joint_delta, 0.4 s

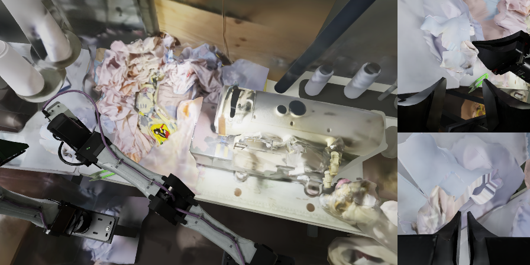R joints 70 167 164 -33 8 7, 258 377 57, 40 71 -58, 87 -50 -1, 8. L joints 82 107 73 -84 60 65, 162 487 130, 83 -35 -43, 12 -65 75, 50. Camera 7 -95 867, 39 9 -91, 21 -98 0

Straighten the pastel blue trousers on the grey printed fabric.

R499489402546505501499 L500500500500500500501
